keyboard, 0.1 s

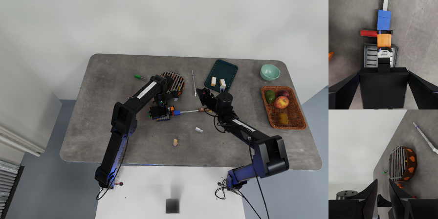R 190 787 553, -50 28 82, 36 93 -9, 18. L 5 908 505, 9 99 -5, 23 -7 -97, 76. Camera 979, 2 87 49, 100 -2 0

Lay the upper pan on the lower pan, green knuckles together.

L> a1 f4 s1 e1 j1 x41
